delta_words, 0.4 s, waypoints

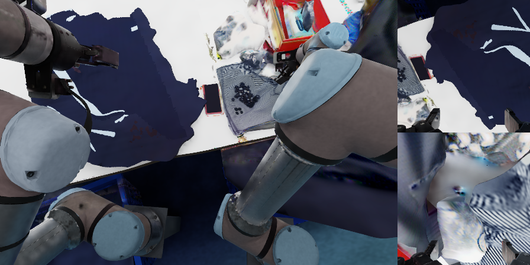R 333 744 580, -14 93 33, -54 21 -82, 87. L -250 379 333, 7 87 49, -99 2 10, 88. Camera 819, -3 93 38, 100 3 0

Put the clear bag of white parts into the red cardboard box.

R left 6 down 36 away 12 tipaway 0 open 1
